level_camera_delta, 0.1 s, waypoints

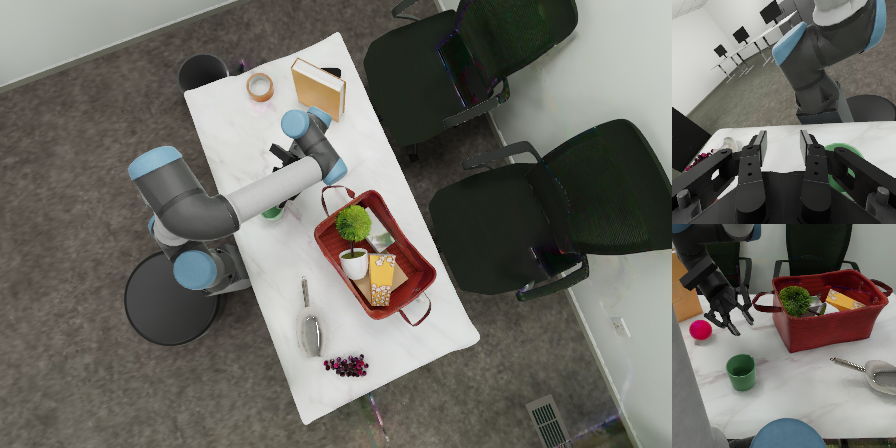R -182 1310 217, -47 35 -81, -63 50 59, 36. Camera 1508, 0 99 11, 100 0 0

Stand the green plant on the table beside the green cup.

R536461474508544463500
